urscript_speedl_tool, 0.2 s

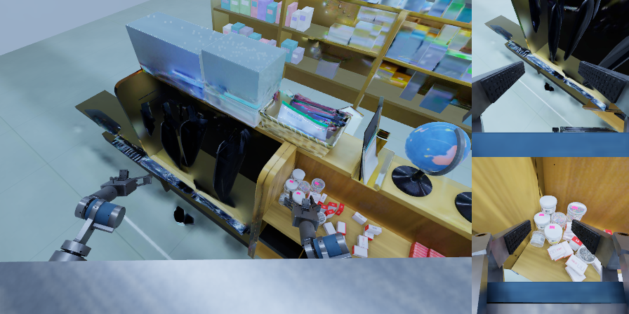R 268 850 451, 19 58 79, 97 0 -23, 76. L -408 790 519, -2 68 73, 100 0 3, 92. Base. Camera 1003, 0 79 61, 100 1 0

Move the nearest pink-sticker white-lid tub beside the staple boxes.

speedl(in_tool([-0.056, 0.033, 0.096, -0.01, 0.00, 0.00]), a=5) # right
rq_move(45) # right
speedl(in_tool([0.000, 0.000, 0.000, 0.00, 0.00, 0.00]), a=5) # left
rq_move(4) # left
set_base([0.001, 0.000, 0.00])
